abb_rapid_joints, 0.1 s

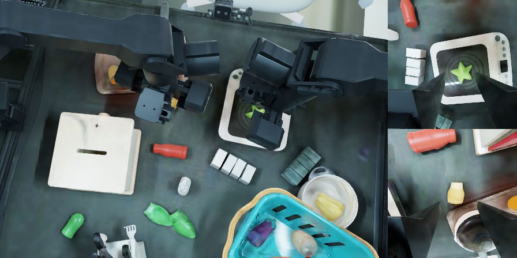R joints 10 114 87 -64 0 115, -80 -96 70, 1 0 -100, -22 -98 0, 58. L joints -11 98 71 -48 -5 2, -67 104 95, 2 -26 -96, -97 23 -9, 46. Camera 147 -3 768, -23 -3 -97, -13 99 0
T_ROB_R: MoveAbsJ [9.6,113.6,87.5,-64.0,0.3,115.0], vmax, fine, tool0;
T_ROB_R: g_MoveTo 58.0;
T_ROB_L: MoveAbsJ [-10.6,97.6,70.6,-48.2,-4.6,1.7], vmax, fine, tool0;
T_ROB_L: g_MoveTo 46.4;

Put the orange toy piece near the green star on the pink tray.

T_ROB_R: MoveAbsJ [9.2,114.1,87.8,-63.6,0.2,115.0], vmax, fine, tool0;
T_ROB_R: g_MoveTo 58.4;
